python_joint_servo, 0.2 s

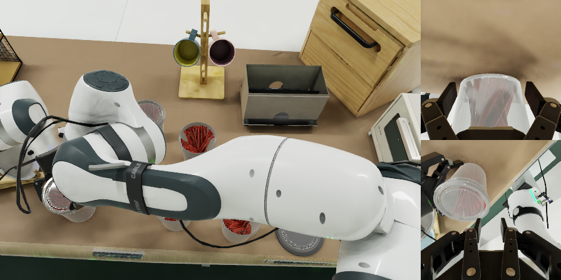R joints 50 22 14 -91 24 125 107, 250 301 180, -25 39 -89, -82 -57 -2, 35. L joints -31 1 34 -141 -17 104 -16, 307 356 11, -54 -35 -76, 54 -84 0, 87. Camera 2 6 857, 53 -1 -85, 3 -100 4
right.servo_j([0.875, 0.387, 0.241, -1.588, 0.414, 2.184, 1.868])
right.gripper.move(0.035)
left.servo_j([-0.537, 0.020, 0.598, -2.464, -0.305, 1.812, -0.276])
left.gripper.move(0.087)

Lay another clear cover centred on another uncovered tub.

right.servo_j([0.823, 0.285, 0.247, -1.659, 0.459, 2.095, 1.791])
left.gripper.move(0.088)
